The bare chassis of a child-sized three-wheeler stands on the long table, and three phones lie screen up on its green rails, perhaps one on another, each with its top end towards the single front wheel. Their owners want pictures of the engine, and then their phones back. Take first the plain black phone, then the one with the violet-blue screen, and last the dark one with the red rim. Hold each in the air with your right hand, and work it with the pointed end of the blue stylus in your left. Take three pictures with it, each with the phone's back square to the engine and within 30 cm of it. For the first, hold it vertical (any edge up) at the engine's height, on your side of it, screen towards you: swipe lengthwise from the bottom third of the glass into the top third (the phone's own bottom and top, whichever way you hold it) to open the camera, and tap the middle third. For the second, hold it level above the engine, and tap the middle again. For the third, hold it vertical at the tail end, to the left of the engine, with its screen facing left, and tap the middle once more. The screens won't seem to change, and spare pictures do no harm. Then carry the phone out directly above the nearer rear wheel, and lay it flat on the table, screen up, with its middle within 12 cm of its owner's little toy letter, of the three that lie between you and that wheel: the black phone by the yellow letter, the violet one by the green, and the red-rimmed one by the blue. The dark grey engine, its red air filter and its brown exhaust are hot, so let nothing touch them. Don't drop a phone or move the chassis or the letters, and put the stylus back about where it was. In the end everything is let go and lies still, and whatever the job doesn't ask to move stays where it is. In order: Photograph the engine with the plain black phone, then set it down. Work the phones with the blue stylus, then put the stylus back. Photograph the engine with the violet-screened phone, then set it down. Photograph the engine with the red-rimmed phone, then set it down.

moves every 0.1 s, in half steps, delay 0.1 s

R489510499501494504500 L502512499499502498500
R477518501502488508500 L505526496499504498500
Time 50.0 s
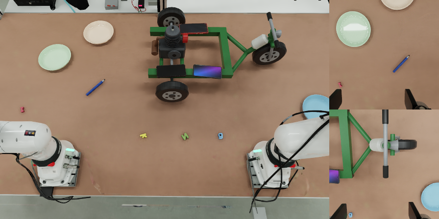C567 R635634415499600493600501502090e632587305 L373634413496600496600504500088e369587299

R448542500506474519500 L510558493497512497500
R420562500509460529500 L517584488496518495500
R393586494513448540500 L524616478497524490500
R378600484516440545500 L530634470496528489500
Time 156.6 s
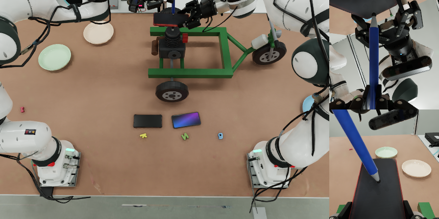C567 R515674435411546500500501600076e610599330 L510640426596514476527467591012e378608345

R494500502 L498494494
R497500503 L498496494
R497498505 L496498495
R497498505 L496500493
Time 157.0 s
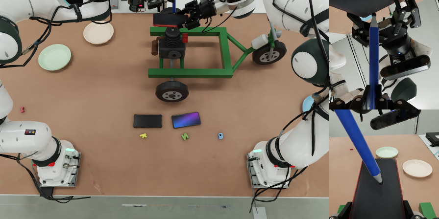C567 R515674434411546499500502600076e610599330 L510640426596513476527467590012e378609346

R497498505 L496500493
R499500504 L496500493
L496500493
L496500493
L496500495
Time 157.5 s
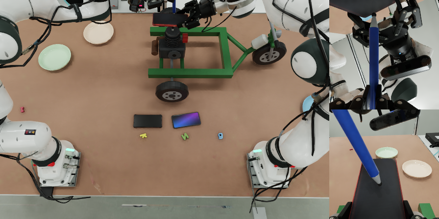C567 R515674435411546499500501600076e610599330 L510640426596513476527467590012e378609346

L496500495
L496502495
L496504495
L496506495
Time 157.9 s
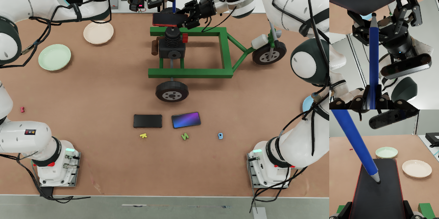C567 R514674435411546499500501600076e610599330 L510639426596514476527467590012e378608345

L495504497
L496502499
L496500501
hold
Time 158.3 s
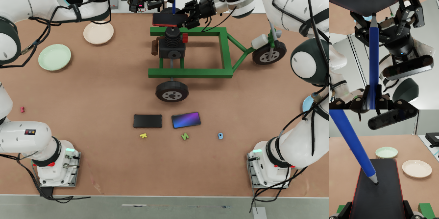C567 R515674435411546499500501600076e610599330 L510640425596514476528467590012e378608345

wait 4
L504514501
L509530501
L509534501
L508536504
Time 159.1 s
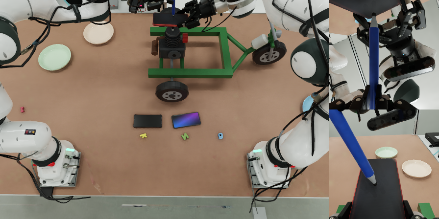C567 R515674435411546499500501600076e610599330 L510642424596515475528469591012e378608345

L507532508
L508528512
L509524514
L509524514
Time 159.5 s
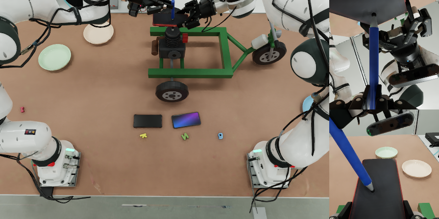C567 R515674435411546499500501600076e610599330 L510645424595516475529469590012e378608345

L509522516
L509520516
R500496500 L509518516
R500496500 L509518516
